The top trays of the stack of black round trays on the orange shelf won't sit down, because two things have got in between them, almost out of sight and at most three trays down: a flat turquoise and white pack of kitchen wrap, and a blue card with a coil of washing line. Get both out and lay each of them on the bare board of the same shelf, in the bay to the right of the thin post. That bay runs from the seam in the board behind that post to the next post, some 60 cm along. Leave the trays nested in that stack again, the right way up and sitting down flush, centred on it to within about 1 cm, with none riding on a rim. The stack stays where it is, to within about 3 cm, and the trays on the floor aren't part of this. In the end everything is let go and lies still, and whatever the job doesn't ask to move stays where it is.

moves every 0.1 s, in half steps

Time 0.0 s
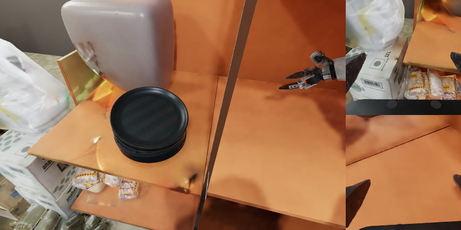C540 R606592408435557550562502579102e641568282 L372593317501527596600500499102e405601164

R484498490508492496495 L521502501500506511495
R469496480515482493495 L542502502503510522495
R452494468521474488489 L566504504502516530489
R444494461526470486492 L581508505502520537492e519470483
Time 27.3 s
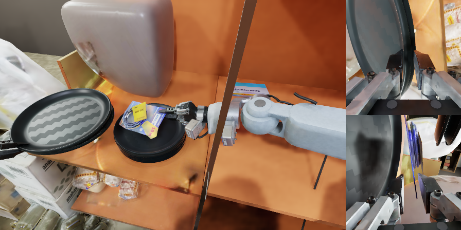C540 R489597367409525534470405490020e631562290 L412589322539558571472581449013e399584190

R500464500
R500482500
R501496498
R499496497
R498496499
R500496500
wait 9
R520502505497512501490
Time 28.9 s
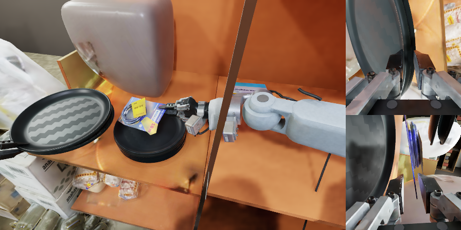C540 R490594368410524536471405490020e632562288 L412589322539558571472581449013e399584190

R540504512497524503490
R559508512497532503490
R569510514494538504490
R573510511494542506490 L532506511
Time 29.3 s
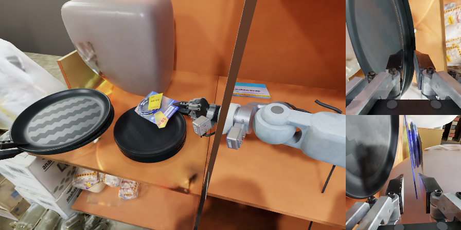C540 R503595373421522557473404500020e638564281 L413589323539558571472581449013e399584190

R571510510496542505490 L562514524
R569512509496540505490 L599524533
R570512512494540504490 L616530537501502503490
R578516515494538504490 L626534538
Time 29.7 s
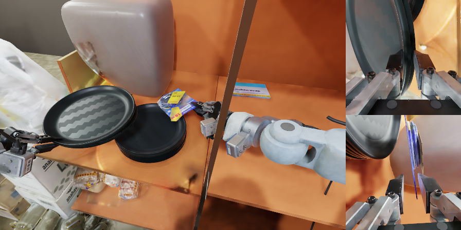C540 R519597378442522578479403512020e642565275 L432593330539557573473582450013e400581192

R581516516497538503490 L626536538500504500490
R591520519496536505490e501486466 L624536540
R595522521496534505490e499480461 L620538538
R611528527497534503490 L606542531
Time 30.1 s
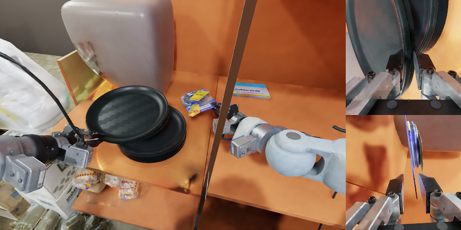C540 R539601383464523590486403519020e643564269 L456598339539556573473583451013e403573198

R615532528497532503490 L593544526
R619534529497532503490e502492465 L563542520
R618532531497532503490e490474462 L545538512e513478517
R625532531497532503490 L519522507e509486505
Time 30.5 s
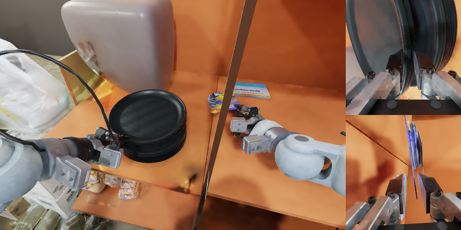C540 R563607389485525596494403524020e644563263 L468605343540556572472583451013e406568204

R625536531497532503490 L502512501
R603532528497526503490e476468485 L496500501
R579530522497520501490e475470493
R543528511498510499490
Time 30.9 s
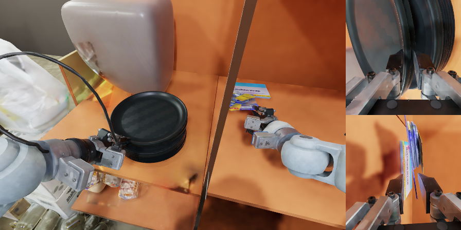C540 R582613394500526597501403526020e641558260 L469606343540557572472582451013e406567204

R512532502
R498518499e483482507
R498512499e480480502
hold
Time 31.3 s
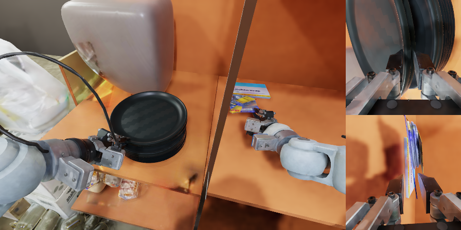C540 R582615394501526596501404526020e639556261 L469606343540557572472582451013e406567204

R500506500
hold
hold
hold
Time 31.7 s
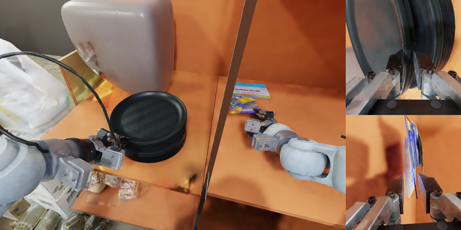C540 R583616394501526596501404526020e638556261 L468606343540557572472582451013e406567204

hold
hold
R501510504485500499514 L499522504499500497490
R500522511472500501508 L499544508497500497490
R503520516468502499514e430438494 L501548504
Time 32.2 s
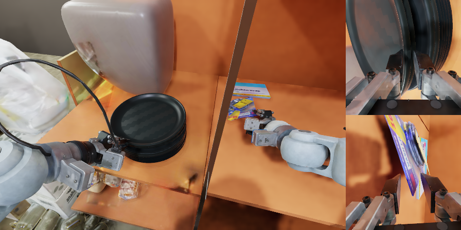C540 R582620395500540592501408540028e634552260 L468610344540557572473582450013e405568205

R503516516468502499508e416432498 L502534501
R505516517469502498524 L505510504500500500514
R505520517468502499520 L504502506498500499512
R502508494483500500513e459474496 L501498496498500499510
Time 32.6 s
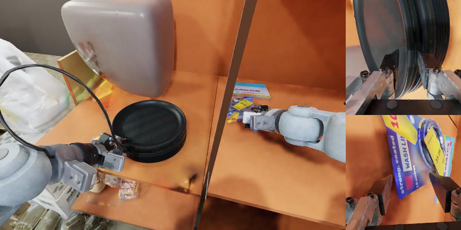C540 R582624397501559581501419559051e622543261 L468612345541557572474582450023e405569205

R501496473e470476466 L495500485
R503498455 L488502473
R500500451 L485506465
R501468456 L479504457488502511507
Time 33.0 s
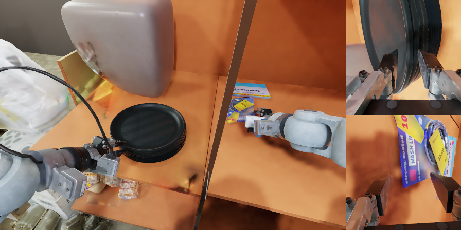C540 R582623389501560580500420560052e618540253 L465611339540558571473581449026e404570202

R501436460e473482427 L476506447474502520507
R500422470e467482427 L483508464469500523505
R503426473 L488524479462500523500
R503446480 L491536488458500523500e563420563
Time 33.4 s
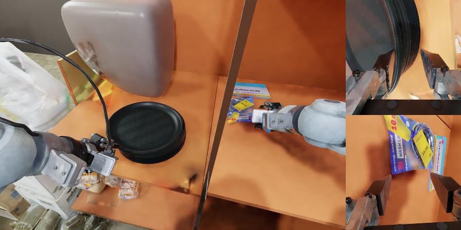C540 R582611382501560580500420560052e614538241 L463610333531576556462565434033e412561206

R500458487 L492544493458500523500e567426575
R498480493 L489542496458498523500
R499490497 L488544492456498523500
L489540490471500515500
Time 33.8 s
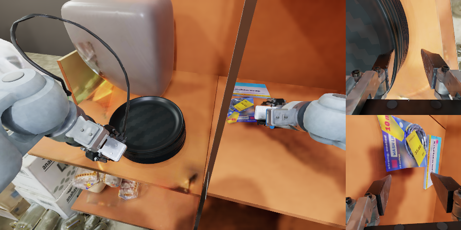C540 R582607381501559581500419559052e614538238 L463613334520591537455542421034e424549219

L491532490485500505500
L494520494
L497510497
L499510496
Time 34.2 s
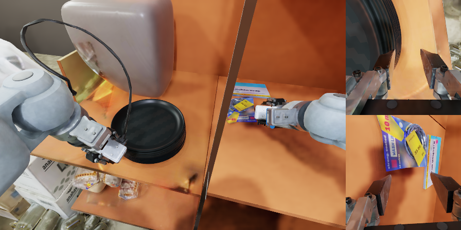C540 R583607381501559581501419559052e614538238 L462615333519592533455538419032e425549221

L499510496
L499510496
L499510496
L499510496
L499508496
L501506498
hold
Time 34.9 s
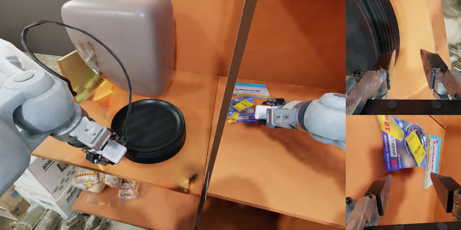C540 R583607381501559580501420559052e614538238 L462616333519593533455538419032e424549222

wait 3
L473498503
L446492508
L415490548
L400490584e514504562
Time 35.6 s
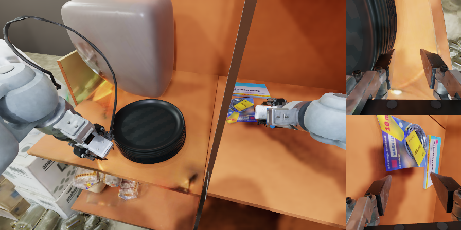C540 R583607381501559580501420559052e614538238 L451615338519593532453537420032e424551227

L413494614e533506599
L431494628
L468496616
L492496599
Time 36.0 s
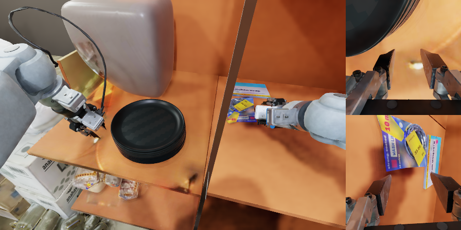C540 R583607381501559580501420559052e614538238 L441615360518593531454536419032e430554247

L511492563
L517494536
L514494514
L514498503
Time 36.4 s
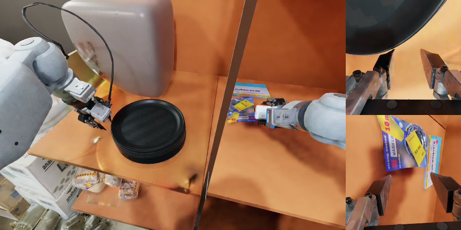C540 R583607381501559580501420559052e614538238 L444615367518593532455537419032e434556254

L513498500
L513496500
L508496501
L506496500
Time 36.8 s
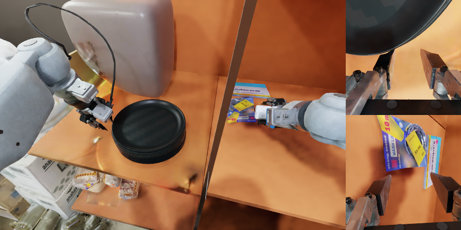C540 R583607381501559580501420559052e614538238 L445615367518593532455537419032e434556254

L506496500
L506496500
L506496502
L506496502
L506496502
L506496502
L506496502
L506496502
L504496501
L504496499
L504498499
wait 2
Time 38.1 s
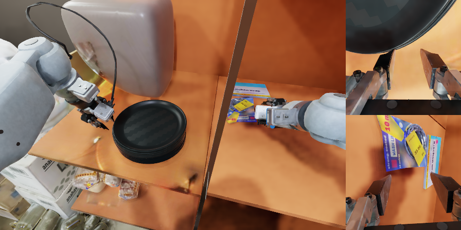C540 R582607381501559580501420559052e614538238 L446614367519593532455537419032e434556254

hold
L496500499
L496500499
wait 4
L477492492
L456484487
L448456467
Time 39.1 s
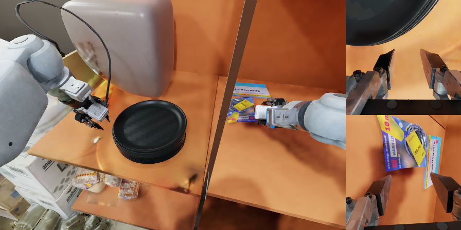C540 R582607381501559580501420559052e614538238 L441612364519593531454536419032e433556252

L454436450
L463430449
L470438453
L479454465
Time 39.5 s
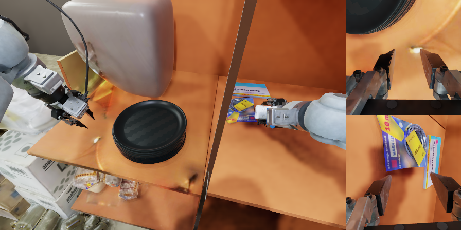C540 R582607381501559580501420559052e614538238 L435600354520593532455538419032e432552245

L475468474
L479488486e517484489
L483498494e498498493
L492500497
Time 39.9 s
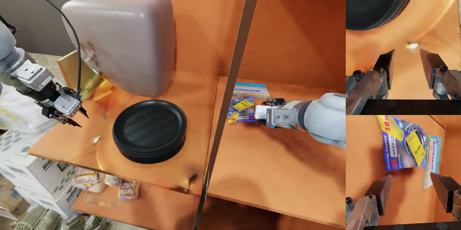C540 R582607381501559580501420559052e614538238 L433597352519593532455538419032e436548243

L494500498
L496500501e488506498
Le486506497
Le486506497
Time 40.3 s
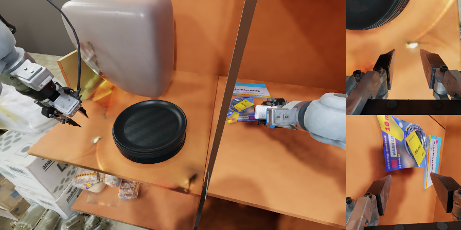C540 R582607381501559580501420559052e614538238 L433597352519593532454537419032e437547243

L496502499e486506497
L496502499e486506497
Le488506498
Le490506499
Le490506499
R469500508498494499500
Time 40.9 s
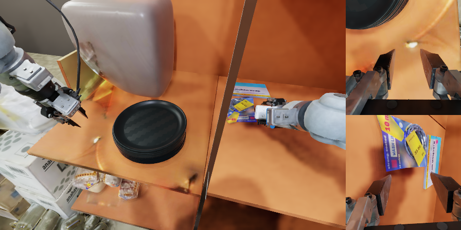C540 R582606381500559580500420559052e613537239 L433597352519593532455537419032e436548243

R440498519496486499500
R409498529492480497500
R396498535491476497500
R389496539491474497500
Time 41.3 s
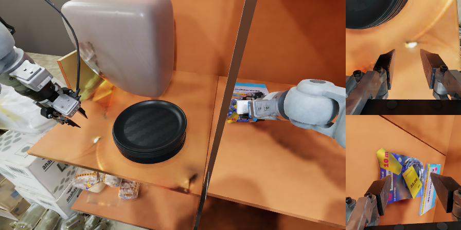C540 R563606386489564576490423563052e609535249 L432597352519593532455537419032e437547243

R390496540492476497500
R388496541492476497500
R388498541491474497500
R388496541492474497500e467506586
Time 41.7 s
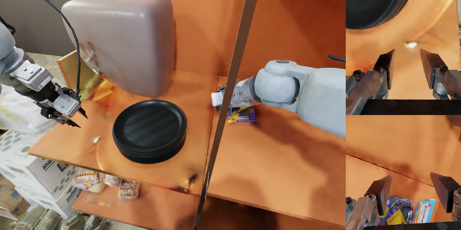C540 R540605394477569569477427565052e601534264 L433597352519593532455537419032e437547243

R390496542492476497500e467512586
R387498538490476499500
R387496538492476497500
R399502522494480498500
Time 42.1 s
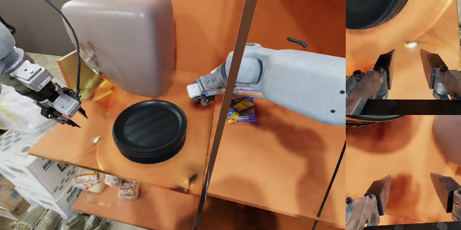C540 R518604400467573560464432564052e592536279 L433597352519593532455537419032e437547243

R411510505494484498500e469516551
R434512496496490499500e487514538
R450510493497494501500
R478508496
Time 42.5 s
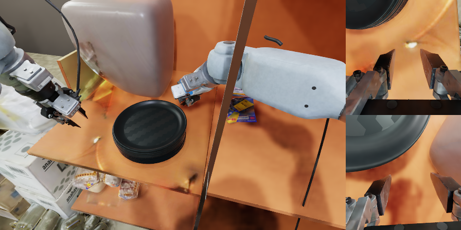C540 R505605399463574556460433562052e588538285 L433597352519593532455537419032e437547243

R494506500
R500504500
R502504501
R500504500
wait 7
R495502496
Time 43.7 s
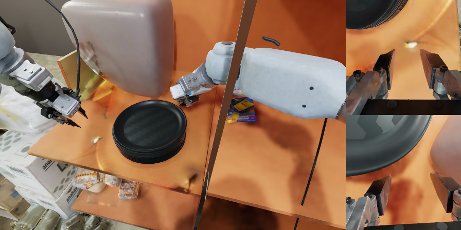C540 R505606399464575556460433563052e588538285 L433597352519593532455537419032e437547243

R490504492
R488502492
R490500492e512506508
R491498495e517508512
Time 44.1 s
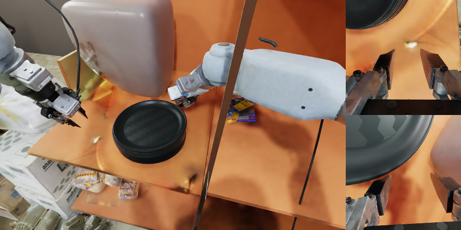C540 R503606398464574556460433563052e588539286 L433597352519593532455537419032e437547243

R490500492
R493502495
hold
hold
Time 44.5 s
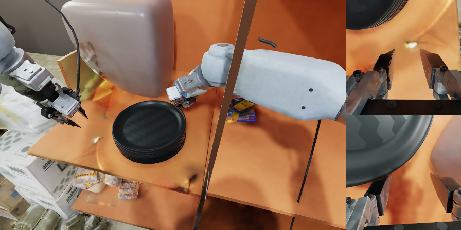C540 R502606397464574556460433563052e589539287 L433597352519593532455537419032e437547243

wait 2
R499500497
R497500497
R497500497
R497500497
R514496507
R532490518
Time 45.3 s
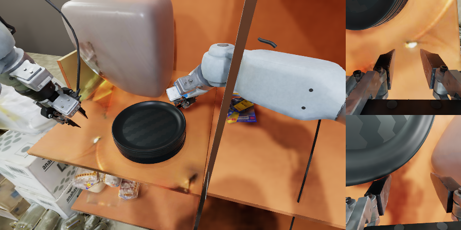C540 R503606397463575555459434563052e590539286 L433597352519593532455537419032e437547243

R557468507e547506493
R568448488e561500473
R559436476
R555442475
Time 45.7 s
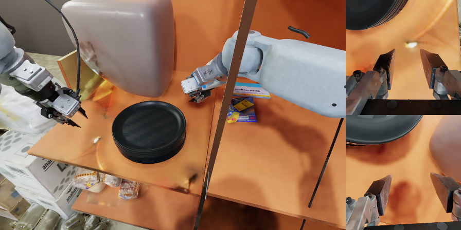C540 R515598395464575555459434563052e599539283 L433597352519593532455537419032e437547243

R546460483
R534468489
R517484495
R508492501
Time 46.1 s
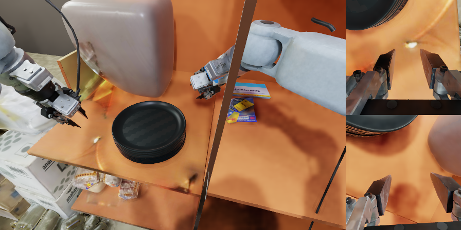C540 R520593393463575555459434563052e603539279 L433597352519593532455537419032e437547243

R504496501
R504496501
R504496501
R504498501
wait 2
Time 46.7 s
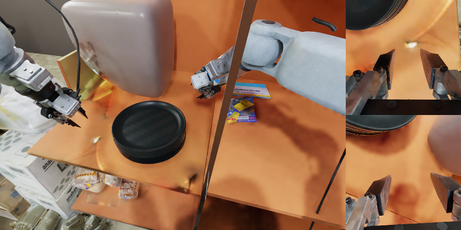C540 R520593393464575556460434563052e603539279 L433597352519593532455537419032e437547243

hold
hold
hold
hold
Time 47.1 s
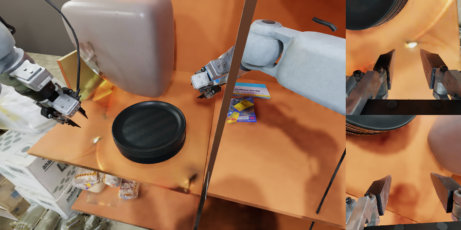C540 R520593393464575556460433563052e603539279 L433597352519593532455537419032e437547243

hold
hold
hold
hold
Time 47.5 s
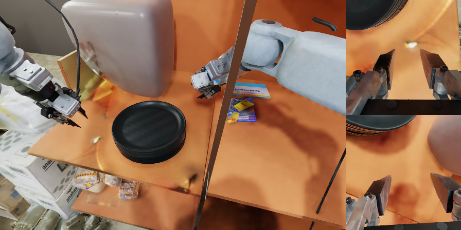C540 R520593393464575556460433563052e603539279 L433597352519593532455537419032e437547243

hold
hold
hold
hold
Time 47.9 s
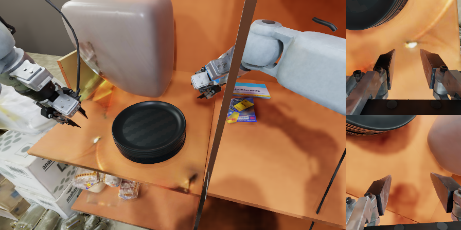C540 R520593393464575556460433563052e603539279 L433597352519593532455537419032e437547243

done
